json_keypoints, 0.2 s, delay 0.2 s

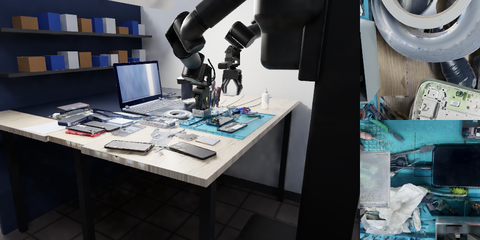R 269 -247 121, -1 0 -100, 100 -1 -1, 63. L 372 -114 43, 9 -22 -97, -2 -97 22, 29. Camera -266 1089 352, 52 -82 -26, -84 -54 0
{"right": {"points": [269.4, -247.4, 240.8, 227.0, -246.9, 121.1, 310.5, -247.6, 120.6]}, "left": {"points": [361.9, -87.6, 159.1, 371.7, -138.4, 48.1, 372.9, -90.3, 37.2]}}

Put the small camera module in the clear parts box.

{"right": {"points": [269.5, -247.6, 240.7, 229.2, -247.0, 121.0, 308.4, -247.6, 120.5]}, "left": {"points": [360.0, -86.3, 169.1, 370.4, -137.4, 58.1, 371.6, -88.4, 47.1]}}
